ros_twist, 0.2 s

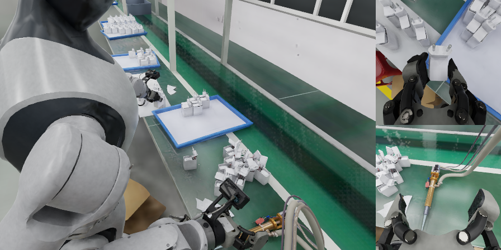R 350 -244 191, 94 14 -29, 16 -99 2, 121. L 336 585 130, 60 48 -64, 63 -78 0, 33. Camera 52 -552 768, 30 76 -57, 93 -37 0

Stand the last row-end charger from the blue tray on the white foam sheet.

right_twist: {linear: {x: 0.000, y: 0.000, z: 0.000}, angular: {x: 0.00, y: 0.00, z: 0.00}}
right_gripper: {position: 0.121}
left_twist: {linear: {x: -0.114, y: 0.212, z: -0.077}, angular: {x: -0.02, y: 0.00, z: 0.59}}
left_gripper: {position: 0.015}
